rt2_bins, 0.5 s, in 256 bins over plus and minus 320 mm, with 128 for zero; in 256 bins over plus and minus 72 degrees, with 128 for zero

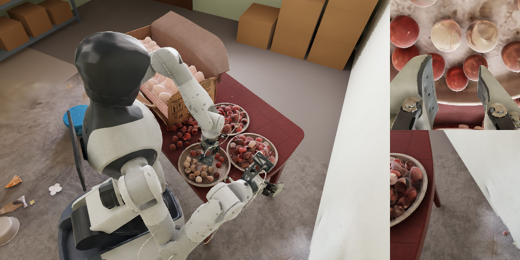R 458 -344 288, 93 25 -27, 26 -97 -3, 126. L 362 -33 66, 1 0 -100, -74 68 -1, 33. Camera 3 -717 1123, 25 61 -75, 93 -38 0

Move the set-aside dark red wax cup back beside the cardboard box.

0 128 128 128 128 128 128 0 122 163 135 128 129 176 202
